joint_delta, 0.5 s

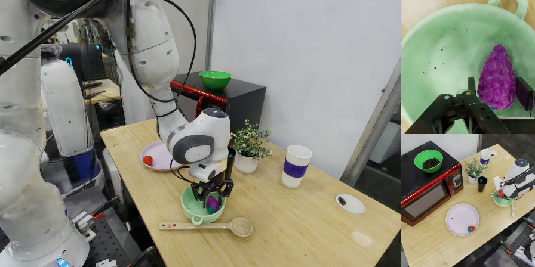R joints -18 16 0 -146 -1 164 106, 428 -140 33, 1 -1 -100, 83 -56 1, 51. Camera 58 -475 598, 59 63 -50, 74 -68 1

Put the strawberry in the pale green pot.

R498491505497507488486499
